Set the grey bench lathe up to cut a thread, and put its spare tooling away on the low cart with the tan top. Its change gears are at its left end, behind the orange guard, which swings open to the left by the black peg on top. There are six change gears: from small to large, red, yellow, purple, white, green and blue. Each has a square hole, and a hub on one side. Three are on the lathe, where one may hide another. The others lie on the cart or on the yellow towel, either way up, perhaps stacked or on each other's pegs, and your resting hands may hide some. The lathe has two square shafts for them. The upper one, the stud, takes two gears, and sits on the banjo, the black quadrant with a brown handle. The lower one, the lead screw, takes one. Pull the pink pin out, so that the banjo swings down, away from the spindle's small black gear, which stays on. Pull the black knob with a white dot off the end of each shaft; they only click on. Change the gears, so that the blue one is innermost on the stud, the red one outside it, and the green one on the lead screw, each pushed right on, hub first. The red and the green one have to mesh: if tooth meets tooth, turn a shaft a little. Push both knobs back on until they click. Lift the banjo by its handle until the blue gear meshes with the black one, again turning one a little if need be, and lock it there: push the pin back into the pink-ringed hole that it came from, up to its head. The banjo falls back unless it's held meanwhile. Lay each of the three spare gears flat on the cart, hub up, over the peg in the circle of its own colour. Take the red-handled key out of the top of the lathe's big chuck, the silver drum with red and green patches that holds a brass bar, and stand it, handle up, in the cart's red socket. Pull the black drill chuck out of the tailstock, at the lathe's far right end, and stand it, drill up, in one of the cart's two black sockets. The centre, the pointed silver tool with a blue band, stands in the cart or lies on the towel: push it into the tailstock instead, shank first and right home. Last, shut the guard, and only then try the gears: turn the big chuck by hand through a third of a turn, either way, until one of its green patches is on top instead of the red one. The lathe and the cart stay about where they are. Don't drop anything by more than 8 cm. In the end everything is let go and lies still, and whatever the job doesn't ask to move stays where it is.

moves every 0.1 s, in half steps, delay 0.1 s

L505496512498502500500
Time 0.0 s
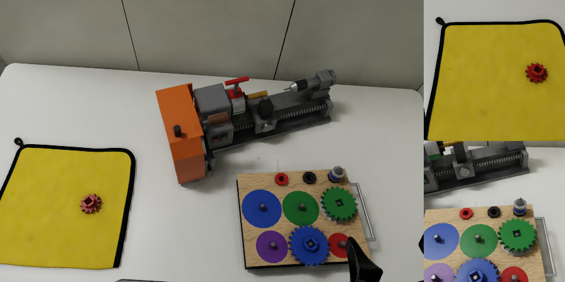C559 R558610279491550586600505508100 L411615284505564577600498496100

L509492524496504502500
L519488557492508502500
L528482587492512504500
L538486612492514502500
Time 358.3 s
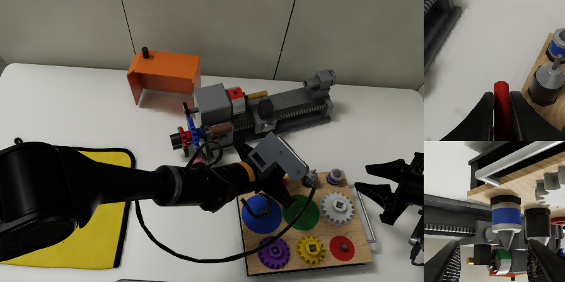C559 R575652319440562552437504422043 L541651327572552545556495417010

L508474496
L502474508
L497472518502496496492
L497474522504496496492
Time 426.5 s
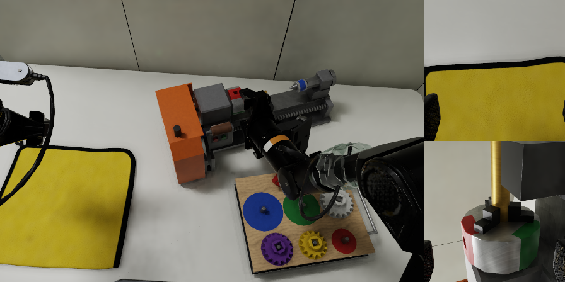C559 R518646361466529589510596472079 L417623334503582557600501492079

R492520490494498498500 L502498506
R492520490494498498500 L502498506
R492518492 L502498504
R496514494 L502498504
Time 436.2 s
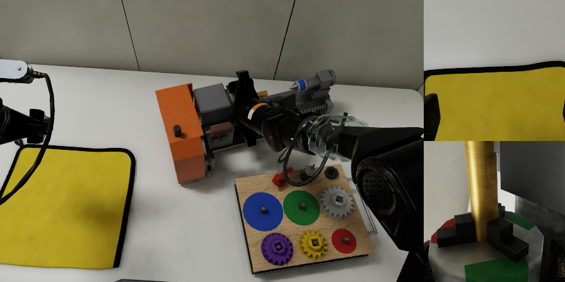C559 R512652368469560573517580442072 L417623335504582558600501492079

R506500504504498496492
R506502502502498494492
R508504502502498494492
R508504502502496494495
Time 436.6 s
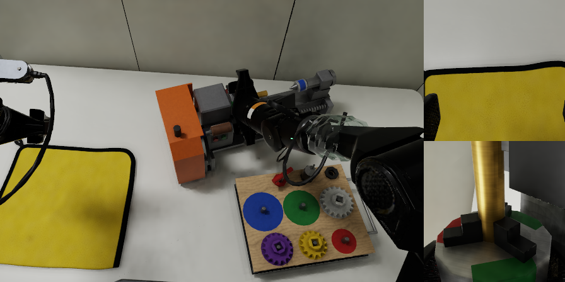C559 R511651369468559574516580443065 L417623335504582558600501492079

R508504502502498494495
R508504502498498492506
R508504500494496490500
R506504500479496489500
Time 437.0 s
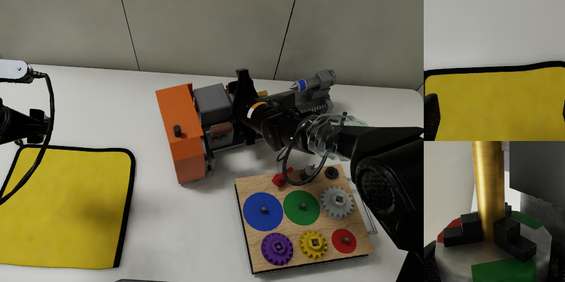C559 R511651369469560574516580442065 L417623335504582558600501492079

R508506500469496485500
R508506500463496484500
R508504498459492484500
R506504498457492486500
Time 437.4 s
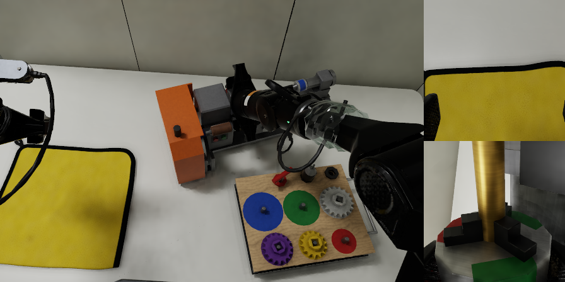C559 R512652369473574562520567429065 L417623335504582558600501492079

R506504498457494486500
R506502498457496484500
R506502498457496484500
R506500498459496486500
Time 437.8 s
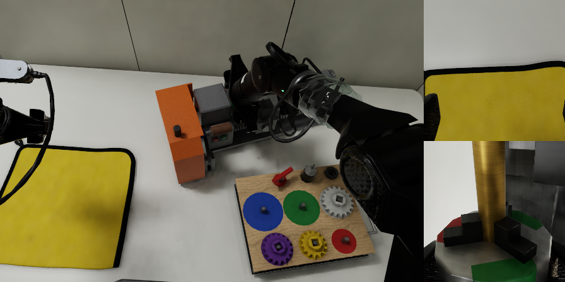C559 R512652368477589540525545414065 L417623335504582558600501492079

R506500498463494486500
R506500498471494489500
R506500500482494493500
R506498500492494496500
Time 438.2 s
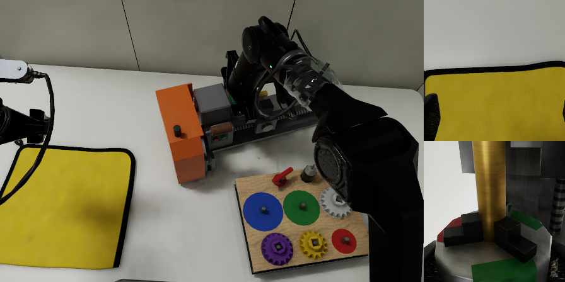C559 R512652367483597520527524407065 L417623335504582558600501492079

R504498500496494498500
R504500502
R504498502
R504498502
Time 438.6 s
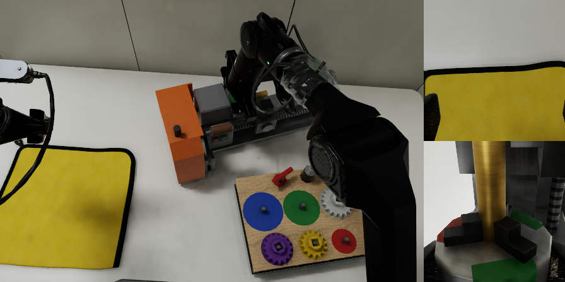C559 R512652367484597517527521406065 L417623335504582558600501492079

R504498502502494498500
R504498504502494500500
R504498502
R504498502502494500500
R504498502502494498500
R504500502502494498500
R504498502
R504498502
R504498502
R504498502
R504498502
R504498502
R504498502
R504500502
R504498502
R504500502
R504500502
R504500502
R504498502
R504498502
R504500502502496500515
R504500502502496500515
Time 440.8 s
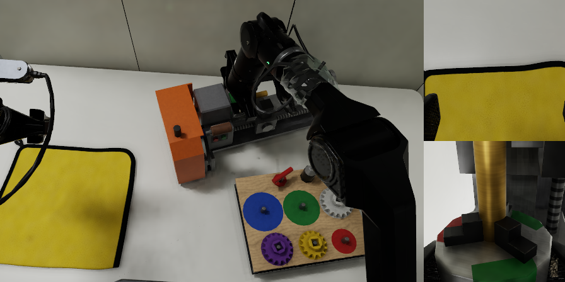C559 R512652367484597517529521406068 L417623335504582558600501492080

R504500502500500500509
R504498502
R504498502
R504498502
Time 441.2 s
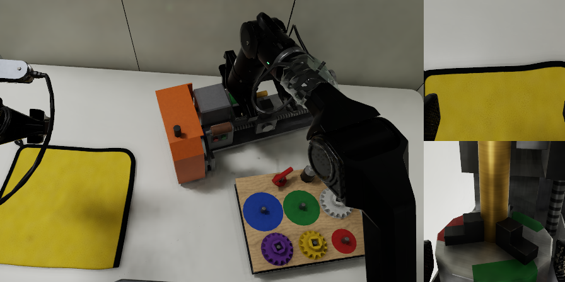C559 R512652367484597517531521407079 L417623335504582558600501492080

R504490502504504502500
R506482500506504504500
R510460494516504505500
R512438493528504509500
R510446492549504516500
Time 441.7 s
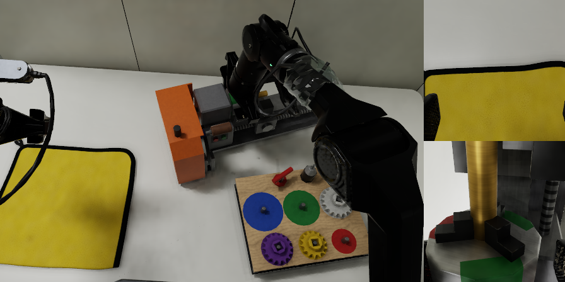C559 R513650365484597520531524408079 L417623335504582558600501492080

R509464490565502521500
R504488500557502517500
R499496512543504514500
R493500520525504511500
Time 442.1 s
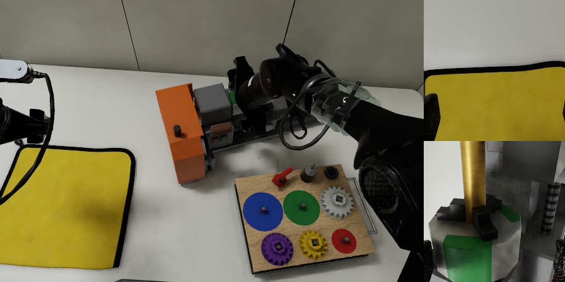C559 R515648363477587543529548417079 L417623335504582558600501492080

R491506522512504507500
R491510524506504506495
R491520522502504506495
R493516520502504504500
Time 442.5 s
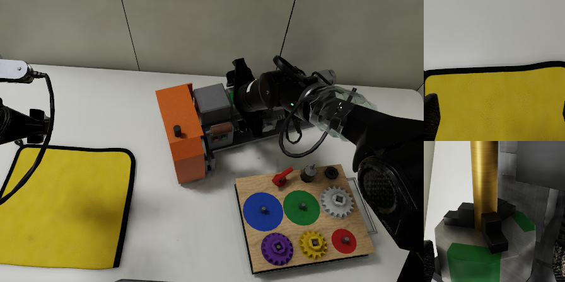C559 R513650365475582551527556422077 L417623335504582558600501492080

R495510516502504504500
R499502512502504504495
R500498510502504504495
R500498508502504504492
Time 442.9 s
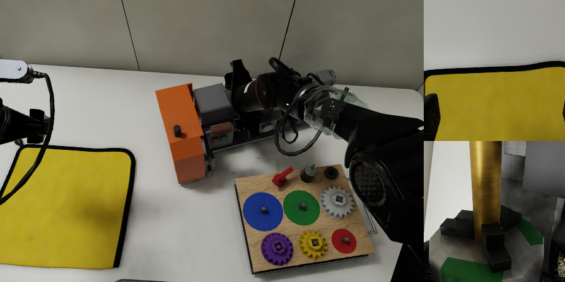C559 R512652368474582551527557422072 L417623335504582558600501492080

R500498506502504504492
R502500504500504504492
R502502500498504502492
R502502500498504502495
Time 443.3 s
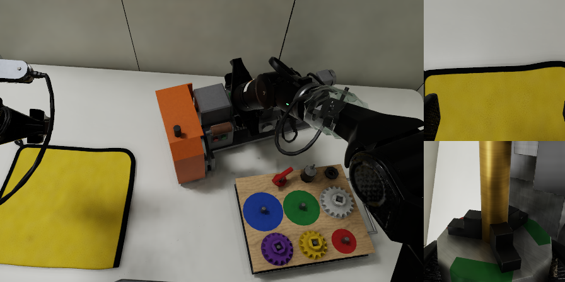C559 R512652368474581553527558423064 L417623335504582558600501492080

R502502500498504502495
R502502500494504502506
R502502500490504500500
R502502500480504497500
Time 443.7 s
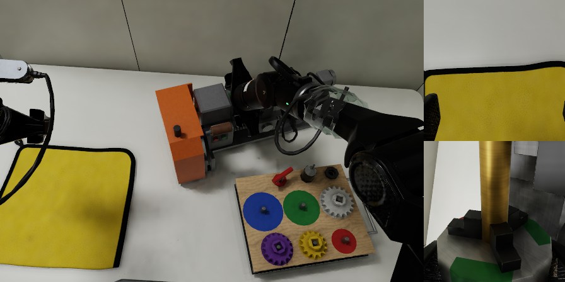C559 R512652368474582552527557423064 L417623335504582558600501492080

R502502498472504493500
R504502498464504492500
R502502498461504490500
R504502498461504490500
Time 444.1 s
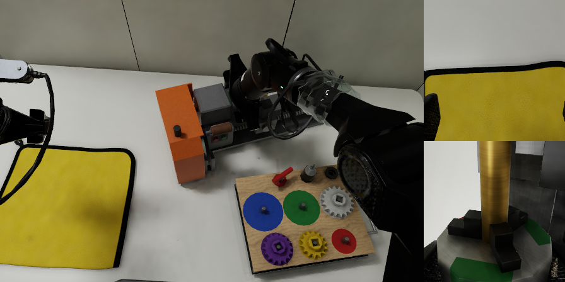C559 R512652368478590537529543414064 L417623335504582558600501492080

R502502498464504492500
R502500498474504493500
R502500498482504495500
R502500500490504498500
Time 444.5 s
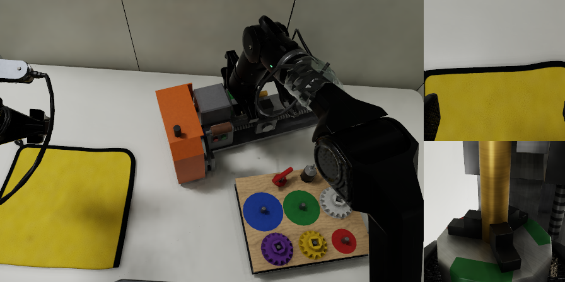C559 R512652367484597520531524408064 L417623335504582558600501492080

R502500500494504500500
hold
hold
hold
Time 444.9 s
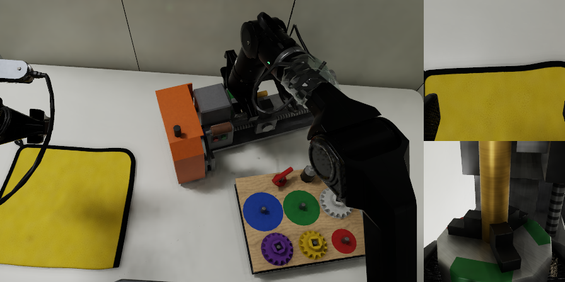C559 R512652367485597517531521407064 L417623335504582558600501492080

hold
R500500502500504502516
R500500502500504502516
R502500500500502502509
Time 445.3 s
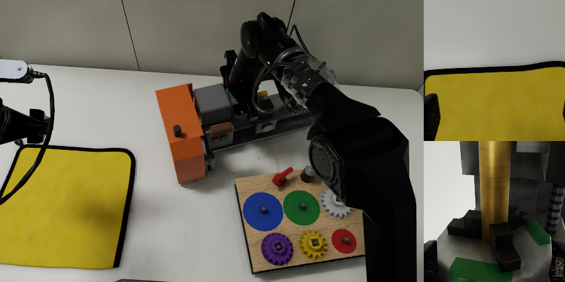C559 R512652367485597517531521407071 L417623335504582558600501492080

hold
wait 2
R504490500504502502500
R504478498508502504500
R522448495518496503500
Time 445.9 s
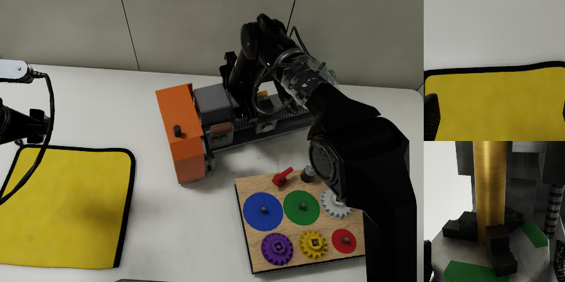C559 R512653367485597516531521407079 L417623335504582558600501492080

R538420492528488503500
R579406480536468492500
R617406470539452480500
R636418451539440470500
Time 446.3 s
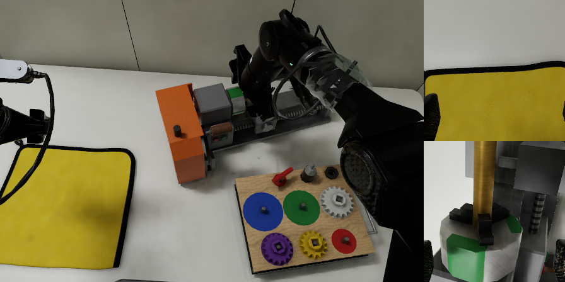C559 R520642363482595527540532414079 L417623335504582558600501492080

R639426441538436464500
R633440425536436458500
R626448416534436454500
R616462406532436450500
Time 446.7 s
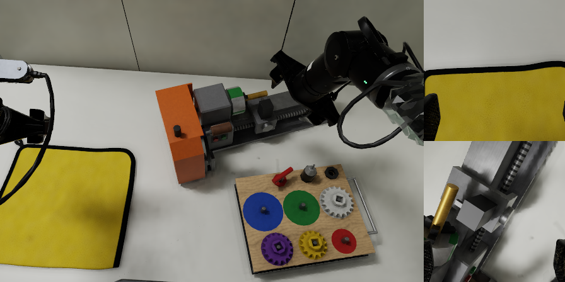C559 R542631352487591539572536440079 L417623335504582558600501492080

R607472399529438446500
R593486395527440445500
R585494394525442443500
R562498419520456453500
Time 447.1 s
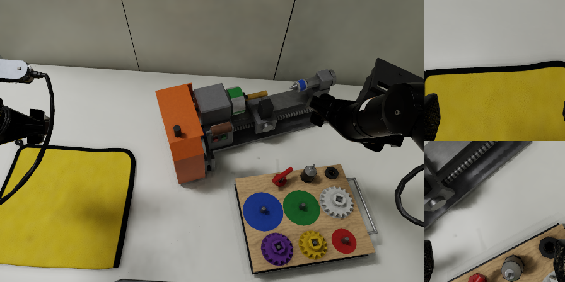C559 R557628336494587548592523470079 L417623335504582558600501492080

R543500444514466463500
R525496475511482479500
R514494491507490488500
R508492502506496494500
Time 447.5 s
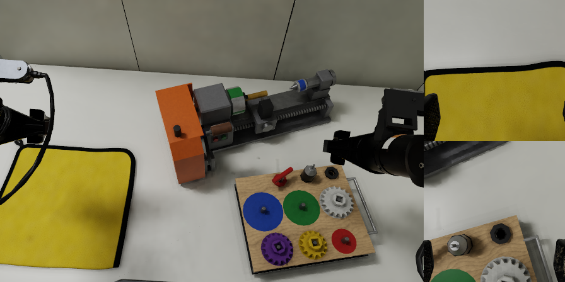C559 R565629324500584554599505491079 L417623335504582558600501492080

R506490504504498496500
R506492504
R504492504
R504492504
